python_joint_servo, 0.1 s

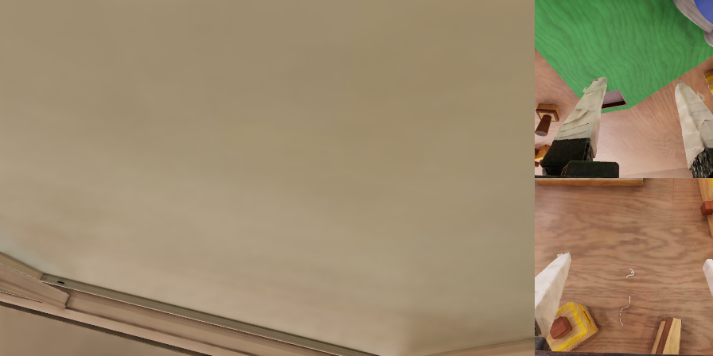R joints -5 130 -43 -45 63 -104, 142 -224 76, -10 85 -52, 100 7 -6, 100. L joints -31 113 -44 -29 27 8, 169 173 88, -14 5 -99, -52 -85 3, 48. Camera 521 97 952, -45 -9 -89, -19 98 0
right.servo_j([-0.086, 2.266, -0.753, -0.777, 1.105, -1.816])
right.gripper.move(0.100)
left.servo_j([-0.533, 1.978, -0.776, -0.506, 0.473, 0.132])
left.gripper.move(0.048)

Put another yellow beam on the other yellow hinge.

right.gripper.move(0.101)
left.servo_j([-0.375, 1.906, -0.703, -0.566, 0.386, 0.346])
left.gripper.move(0.050)
